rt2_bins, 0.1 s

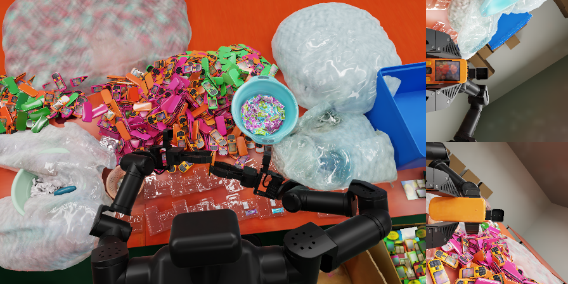R 368 -47 242, 39 92 -1, 59 -26 -76, 44. L 401 -41 266, -21 -96 17, -59 27 76, 44. Camera 28 -31 1261, 40 -2 -92, -10 -99 -2

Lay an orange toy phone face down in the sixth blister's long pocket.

0 128 128 128 128 128 128 255 128 128 128 128 128 128 249
